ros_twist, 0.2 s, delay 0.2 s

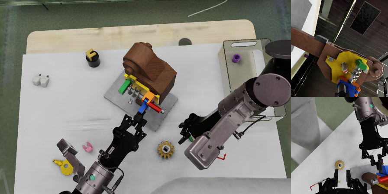R 236 -33 275, -24 49 -84, 72 67 18, 17. L 304 74 214, 80 -59 1, 28 39 88, 16. Camera 112 64 964, 32 -1 -95, -3 -100 0

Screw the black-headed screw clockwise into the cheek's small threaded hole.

right_twist: {linear: {x: 0.000, y: 0.000, z: 0.000}, angular: {x: 0.00, y: 0.00, z: 0.00}}
right_gripper: {position: 0.017}
left_twist: {linear: {x: 0.001, y: -0.003, z: -0.005}, angular: {x: 0.57, y: -0.41, z: 0.03}}
left_gripper: {position: 0.000}
